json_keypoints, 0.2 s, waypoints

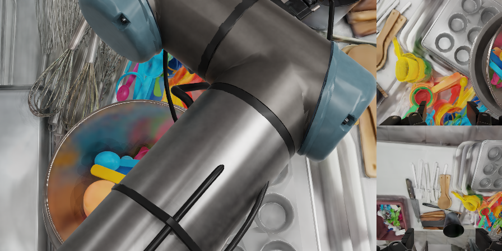R 374 -360 423, 49 0 -87, -2 100 -1, 88. L 583 -76 233, -3 -1 -100, -55 84 1, 61. Camera 278 -19 864, 32 -1 -95, -6 -100 -1
{"right": {"points": [315.5, -360.1, 527.7, 375.6, -413.3, 423.5, 373.3, -305.8, 422.8]}, "left": {"points": [586.3, -75.3, 353.0, 560.9, -42.1, 233.3, 605.4, -110.3, 232.7]}}

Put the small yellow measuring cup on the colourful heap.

{"left": {"points": [499.8, -26.5, 383.1, 480.1, 8.9, 263.4, 513.1, -63.0, 262.9]}}
